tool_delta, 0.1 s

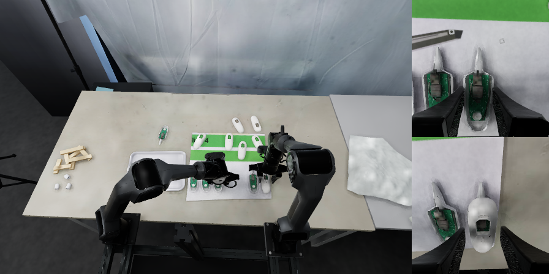R 240 895 379, -1 97 -25, 100 0 -6, 45. L 39 910 385, 2 97 23, 100 -2 -4, 37. Camera 931, -1 83 55, 100 1 0

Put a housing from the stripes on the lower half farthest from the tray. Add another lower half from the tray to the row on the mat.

R499500492500503500499 L500500500500500500515
